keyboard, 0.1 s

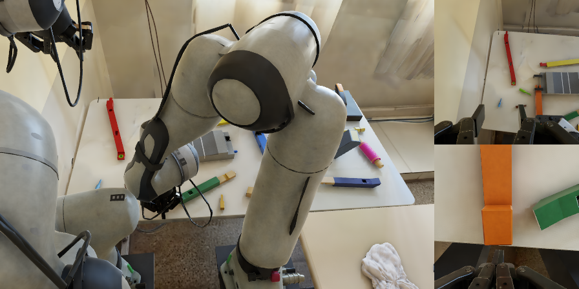R -110 887 494, 3 99 -16, 98 0 19, 0. L -299 391 597, -9 90 42, 98 0 21, 48. Camera 922, 5 74 67, 100 -7 0

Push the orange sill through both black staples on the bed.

R> x1
